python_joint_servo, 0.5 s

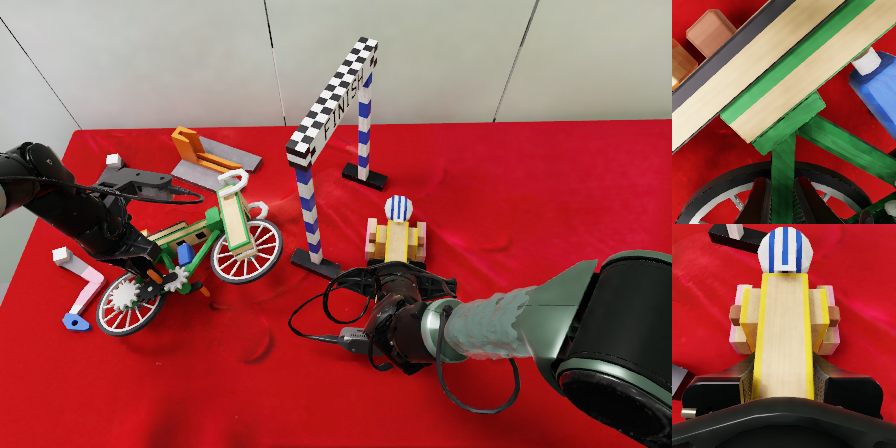R joints 57 118 -52 -88 40 -42, 335 -73 40, 71 -8 -69, -11 -99 0, 31. L joints 9 109 -66 -16 57 40, 326 304 76, -11 -23 -97, -38 -89 25, 9. Camera 13 -3 693, 52 3 -85, -1 -100 -4
right.servo_j([0.993, 2.067, -0.899, -1.529, 0.698, -0.738])
right.gripper.move(0.031)
left.servo_j([0.161, 1.895, -1.152, -0.276, 0.993, 0.692])
left.gripper.move(0.009)

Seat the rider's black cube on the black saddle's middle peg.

right.gripper.move(0.000)
left.servo_j([0.162, 1.883, -1.171, -0.269, 1.011, 0.688])
left.gripper.move(0.000)
